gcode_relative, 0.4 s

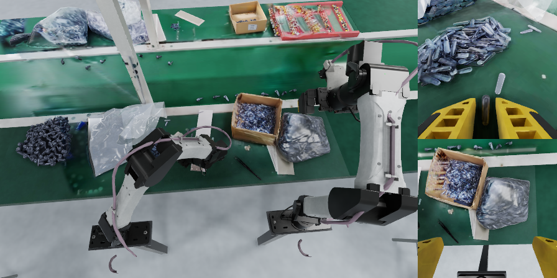R 274 -356 309, 43 2 -90, -2 -100 -3, 94. L 313 112 12, 55 64 -53, 76 -65 0, 20. Camera -122 -8 871, 49 -1 -87, -7 -100 -3

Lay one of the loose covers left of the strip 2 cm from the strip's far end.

T2 G91 G1 X5.7 Y-7.6 Z29.1 A-4.0 B-2.9 C0.1 S0.0
